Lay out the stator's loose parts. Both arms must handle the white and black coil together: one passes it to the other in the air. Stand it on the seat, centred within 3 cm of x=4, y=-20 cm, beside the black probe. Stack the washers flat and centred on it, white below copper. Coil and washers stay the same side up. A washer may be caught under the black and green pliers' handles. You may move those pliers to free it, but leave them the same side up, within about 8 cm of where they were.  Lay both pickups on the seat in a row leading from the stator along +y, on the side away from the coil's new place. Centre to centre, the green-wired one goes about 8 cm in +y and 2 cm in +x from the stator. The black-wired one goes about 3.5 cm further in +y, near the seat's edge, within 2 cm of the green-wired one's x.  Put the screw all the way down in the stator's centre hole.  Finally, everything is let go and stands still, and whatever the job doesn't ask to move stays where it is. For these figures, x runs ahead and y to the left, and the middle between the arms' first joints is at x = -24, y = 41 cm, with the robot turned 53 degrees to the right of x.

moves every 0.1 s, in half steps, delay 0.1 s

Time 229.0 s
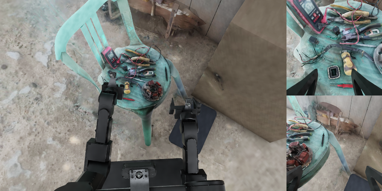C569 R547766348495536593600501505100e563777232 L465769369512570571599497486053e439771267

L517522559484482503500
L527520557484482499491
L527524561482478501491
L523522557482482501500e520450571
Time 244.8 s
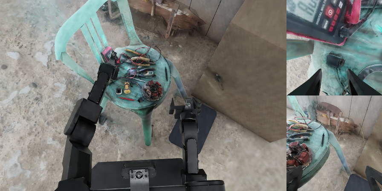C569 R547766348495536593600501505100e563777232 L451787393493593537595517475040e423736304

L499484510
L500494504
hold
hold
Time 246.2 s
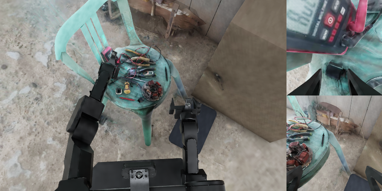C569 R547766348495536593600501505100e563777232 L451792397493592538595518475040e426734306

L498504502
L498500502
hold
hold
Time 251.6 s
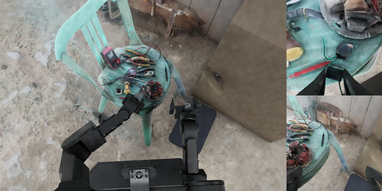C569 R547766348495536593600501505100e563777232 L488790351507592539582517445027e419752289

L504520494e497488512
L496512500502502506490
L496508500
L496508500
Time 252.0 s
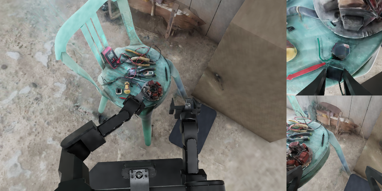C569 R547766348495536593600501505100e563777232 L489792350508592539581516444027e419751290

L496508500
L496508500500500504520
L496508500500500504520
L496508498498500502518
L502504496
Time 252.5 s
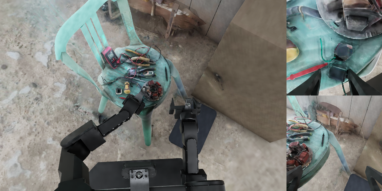C569 R547766348495536593600501505100e563777232 L488792351507592539582518445044e419750291

L502504496
L502504496
L502504496
L502504496
L502504496
L502504496
L502504496
L502502496
L502504496
L502502498
L502502496
L502502496
L502502498
L502502498
L502502498
L502502498
L500482494
L500460492
L500440498502498498500
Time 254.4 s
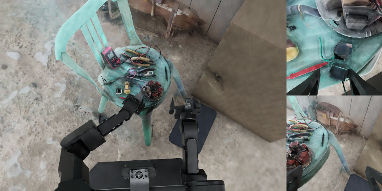C569 R547766348495536593600501505100e563777232 L488792350506593537581517444045e418750291

L497424510506494496500
L498424530508482492495e498464534
L500432542507472490495e506462538
L498448546504470494493
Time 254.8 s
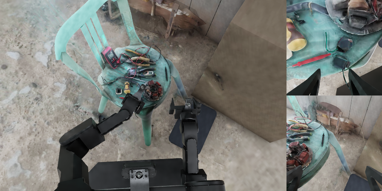C569 R547766348495536593600501505100e563777232 L486785349504594535587515452042e418747293

L502464544503464490500
L510466545501464488493
L508462544501464488495e530468538
L501458550503462490493e526454545
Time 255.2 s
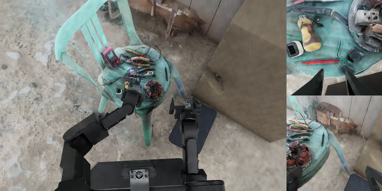C569 R547766348495536593600501505100e563777232 L485782355499595532596509475033e423744298

L499454554504466496500
L510464545500466492493
L512470543499466490496
L505468552501464490493e536456536
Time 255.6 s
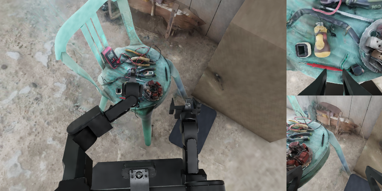C569 R547766348495536593600501505100e563777232 L483779362494596528600506500024e428738304

L499466558503462490495e534446540
L495470558506470498495
L508488544500476494500
L510512539500486494500
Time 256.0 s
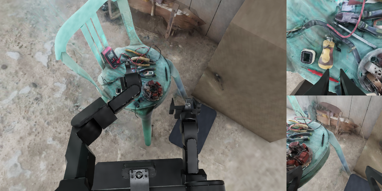C569 R547766348495536593600501505100e563777232 L481778371491596526597503524016e434732309

L504526538502494494500e526490509
L503516524500496494500e511484511
L495506524
L507500524506500498500
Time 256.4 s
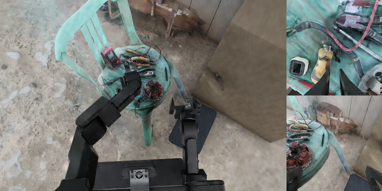C569 R547766348495536593600501505100e563777232 L480785375492597523596501528015e438732310

L513508515
L517500511
L516502507
L516504507
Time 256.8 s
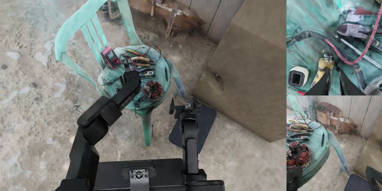C569 R547766348495536593600501505100e563777232 L479788378491596525596502528015e440732310

L516506503
L516510501
L512514501e510498501
L510516499e510498501
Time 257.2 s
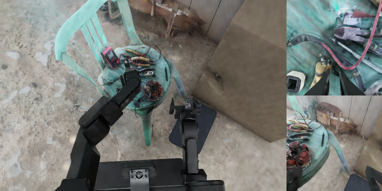C569 R547766348495536593600501505100e563777232 L480790379492596525596500528015e441732310

L504504504
L512496505
L516492503
L516490503
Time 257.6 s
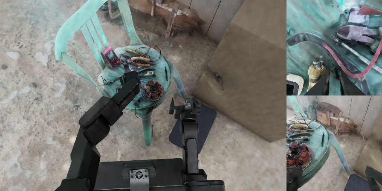C569 R547766348495536593600501505100e563777232 L479793379492597524596501529015e441732310

L518490503
L518490503
L518490503
L516492503
L510492503
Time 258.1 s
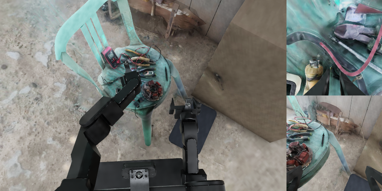C569 R547766348495536593600501505100e563777232 L481792379492597525596500529015e442732310

L502494502
L502496502
hold
L502504502
L504508504
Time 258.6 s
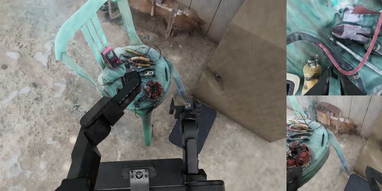C569 R547766348495536593600501505100e563777232 L481792380493596525596500529015e442732310

L504510502
L502516500
L498520502
L498518498
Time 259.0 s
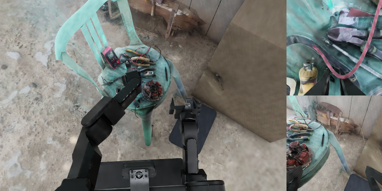C569 R547766348495536593600501505100e563777232 L482793381493596527596499528015e443732310

L498514494
L498510496
L500508496
L500506496
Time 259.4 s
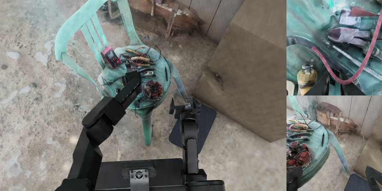C569 R547766348495536593600501505100e563777232 L482794381493596526596499528015e444732310

L500504496
L500504496
L502504498
L500504498
L500504496
L500504496
L500504498
L500504498
L500504496
L500504498
L500506498
L500508496
L500506496500500502495
L500506496500500502495
L502506498498500500495
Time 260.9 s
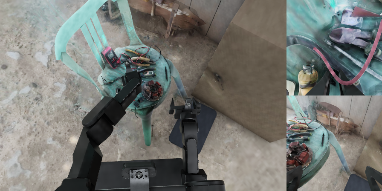C569 R547766348495536593600501505100e563777232 L481794381493596526596499529012e444732310

L502504496500502500495
L500504496500500500495
L498504496
L498504496
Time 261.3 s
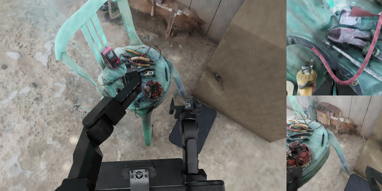C569 R547766348495536593600501505100e563777232 L482794381493596526596499529003e444732310

L498504496
L498506496498502502509
L498506496
L498504498
L498504498
L498504498
L498504498
L498504498
L498504498
L498504498
L498504498
L498504498
L498504498
L498504498
L501462488
L503420478
L508400494510506501500
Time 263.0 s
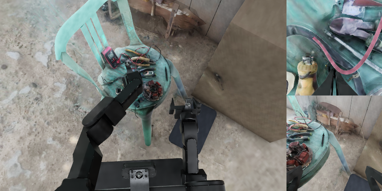C569 R547766348495536593600501505100e563777232 L483793377492597521595501530004e444732310

L503400510512506499500
L513418515512512499500
L519436515512518501500
L528458507506526502500e491462518
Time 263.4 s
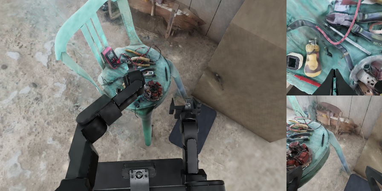C569 R547766348495536593600501505100e563777232 L486781374495597523597499525004e439729311

L534464508506532502500e493460518
L533460514512534503500
L540464510510534501500
L544472502506536500500
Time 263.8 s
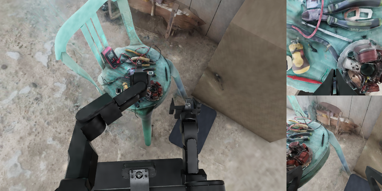C569 R547766348495536593600501505100e563777232 L495779371500597524600500502004e439725313

L548470504506536500500
L550466507506536498500e509458518
L558464505506536498500e515454521
L533460514510522503500
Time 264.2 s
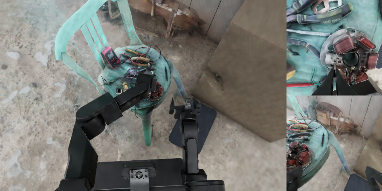C569 R547766348495536593600501505100e563777232 L504780369507597522597498476004e440723314

L532468510508518500500
L532476506506522500500
L526476509506516500500
L517480515506508500500
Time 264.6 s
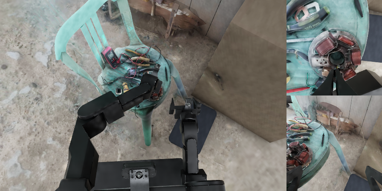C569 R547766348495536593600501505100e563777232 L510779367510597522593499462004e443721315

L509490516504506500500
L503488514e505476510
L501492514e504478508
L497488520508500502500
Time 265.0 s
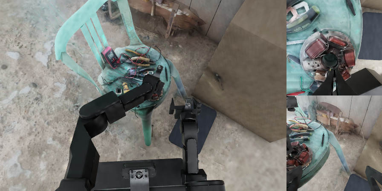C569 R547766348495536593600501505100e563777232 L513781367512597521591498459004e444721315

L497488520508498500500
L501492514
L501496512
L501500512
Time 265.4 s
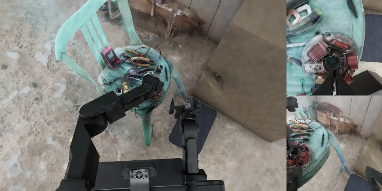C569 R547766348495536593600501505100e563777232 L512782368512597523591499459004e444720315

L502498508
L502492508
L501486510
L501486510
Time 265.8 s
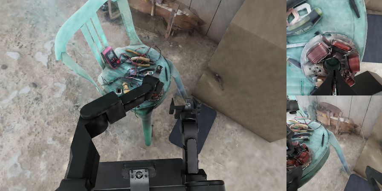C569 R547766348495536593600501505100e563777232 L512783368511597523591499459004e445721315

L501486510
L501486510
L501486510
L502490506
L500490506
L500492506
L500494506
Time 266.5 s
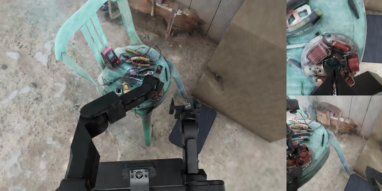C569 R547766348495536593600501505100e563777232 L512783369511597524591499459004e445721315

L500496502
hold
hold
L498506502
L496512506
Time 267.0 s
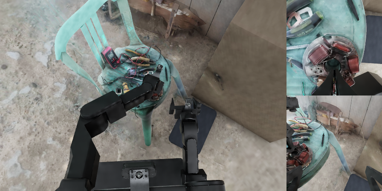C569 R547766348495536593600501505100e563777232 L512782369511596524591500459004e445720315

L494516506
L494516502
L500516496
L500518494
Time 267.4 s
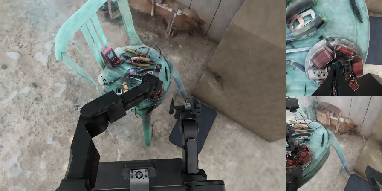C569 R547766348495536593600501505100e563777232 L511783371511596525591500459004e445720315

L502520494
L500524494
L499522490
L499520488
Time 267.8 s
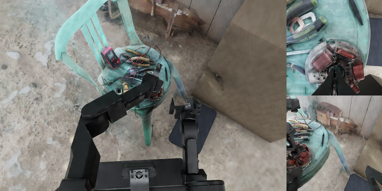C569 R547766348495536593600501505100e563777232 L512784372511596526591501459004e446720315

L499518488496500500514
L499516490496500500508
L499516490
L499516490
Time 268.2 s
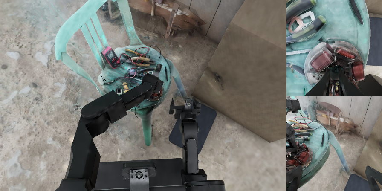C569 R547766348495536593600501505100e563777232 L512784372511596526591500459013e446721315

L498512492
L498508496
hold
hold
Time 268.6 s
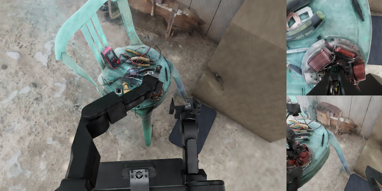C569 R547766348495536593600501505100e563777232 L512786371511596525591500459012e446721315

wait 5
L500482500
L500466500
L502446502
L500432506506502498500
L481440511510500497500
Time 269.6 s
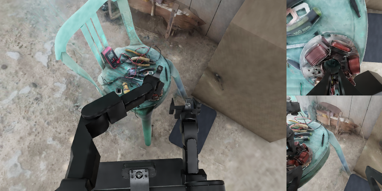C569 R547766348495536593600501505100e563777232 L512783368511597523591500459012e445721315

L468458508512500495500
L444474499516500493514
L430474496522498491514
L431482486521500489508
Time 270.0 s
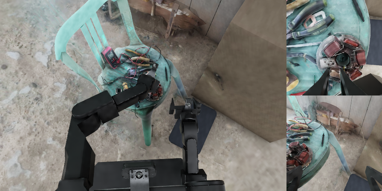C569 R547766348495536593600501505100e563777232 L505776370513594532592501460021e435719315

L435486481521498489511
L437482483525496489510
L443482483523496489506
L437492483522490491507
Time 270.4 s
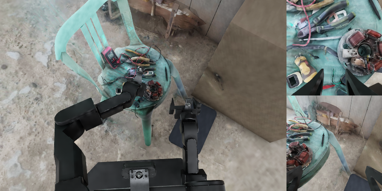C569 R547766348495536593600501505100e563777232 L491775367517587546593501463034e418724309

L435494485526484491507
L457498484516490493500
L461502486514486495500
L454498496524478493500
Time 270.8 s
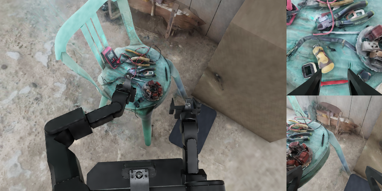C569 R547766348495536593600501505100e563777232 L479776365515579560596502473041e408731301

L451510485522476493506
L445522481518474497506
L470506490512484497500e494534468
L478502497510488495500e497530472
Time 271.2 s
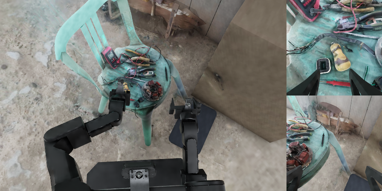C569 R547766348495536593600501505100e563777232 L470780363505569573600502490046e405738294

L476500503514486495500
L476508499512486497500
L484506499506490498500
L486504505504494500500
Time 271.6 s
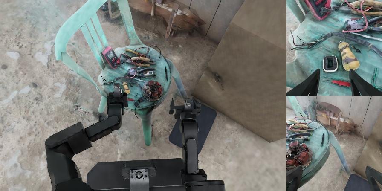C569 R547766348495536593600501505100e563777232 L466782362501564577600500499046e405744289

L491502512506496500500
L494508508
L498510506
L502506508502498498500
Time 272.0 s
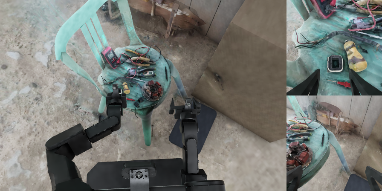C569 R547766348495536593600501505100e563777232 L464785363498562578600501501046e405745288

L499506510
L502504506
hold
L502494504
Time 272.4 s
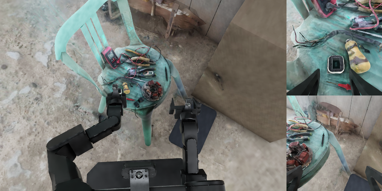C569 R547766348495536593600501505100e563777232 L464787364498562579600501502046e406747287

L504494504
L504494502
L502496502
hold
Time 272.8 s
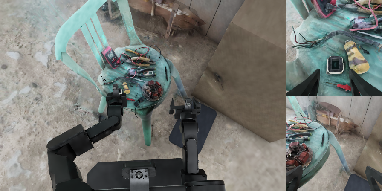C569 R547766348495536593600501505100e563777232 L464786364498562579600501502046e406747287

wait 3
L500510504
L502518506502498498500
L500526504
L500530498
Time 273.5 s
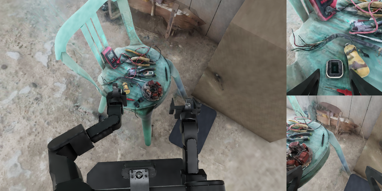C569 R547766348495536593600501505100e563777232 L464787365498560580600499502046e407747287

L498524500
L496520504
L498522504
L498522504
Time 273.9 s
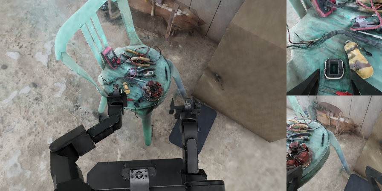C569 R547766348495536593600501505100e563777232 L465790366498560580600499502046e408749286

L498518502
L498512498
L498508496
L498506496
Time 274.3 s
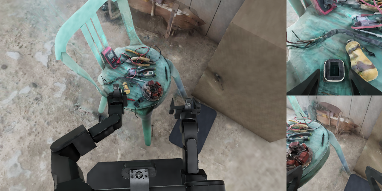C569 R547766348495536593600501505100e563777232 L464792367498560580600499503046e409749286

L498506496
L500506496
L498506498
hold
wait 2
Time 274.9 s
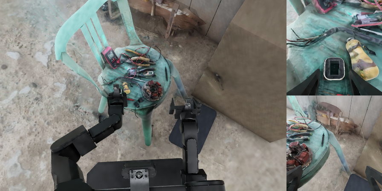C569 R547766348495536593600501505100e563777232 L464793367498561579600499503046e409750286

hold
L500500500500500500476
L500500500500500500476
L500500500500500500488
L500500500500500500492
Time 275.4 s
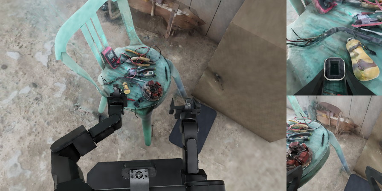C569 R547766348495536593600501505100e564777232 L464793367498561579600500503031e409750286

L500500500500500500492
L500500500500500500492
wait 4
R484500499498484498500 L500470498
R468502496496470496500 L500440494
R486500497498480494500 L506440500
R480498499500476496492 L506432508508510502490
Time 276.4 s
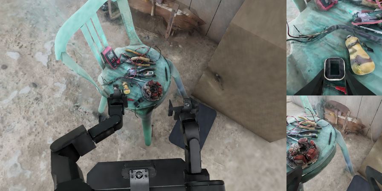C569 R544766347485537592599500516100e568776232 L465790365498563577600498504031e408749286

R460498498498464496492 L504438498506512502490
R470500502497462490492 L517438489508522502490
R472498507496462492500 L527442483506532502490
R468498504498462494494 L533450478506538502490
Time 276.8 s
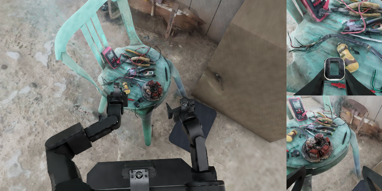C569 R536766346463539584591499541088e578773236 L468781363506563578600499493031e404744288

R468502502498462494500 L531452478506538500490e462474494
R470506502496464492494 L531460476504538500490
R472504505496464492500 L529462475504536500490
R470502504496462494494 L523464479504536500490
